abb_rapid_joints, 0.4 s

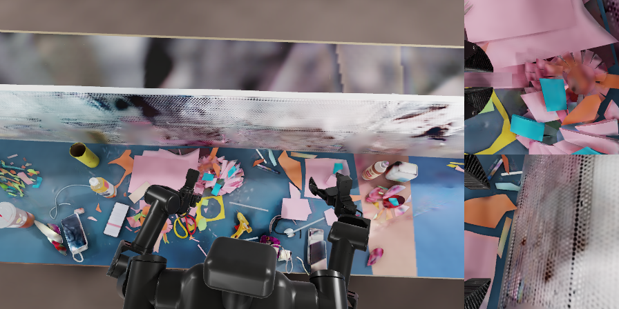R joints 11 -15 -17 -118 -1 47 33, 474 -340 219, 78 22 -59, 27 -96 0, 105. L joints -2 25 -13 -108 51 78 28, 364 211 77, 31 -9 -95, -23 -97 1, 19. Camera 73 27 1489, 34 2 -94, 9 -100 1
T_ROB_R: MoveAbsJ [10.9,-15.3,-16.7,-117.6,-0.9,47.1,32.8], vmax, fine, tool0;
T_ROB_R: g_MoveTo 105.2;
T_ROB_L: MoveAbsJ [-2.1,25.2,-13.4,-107.7,50.6,77.5,27.7], vmax, fine, tool0;
T_ROB_L: g_MoveTo 19.0;

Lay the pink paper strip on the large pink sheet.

T_ROB_L: MoveAbsJ [-19.4,40.2,-29.3,-89.5,43.7,66.1,2.3], vmax, fine, tool0;
T_ROB_L: g_MoveTo 12.9;
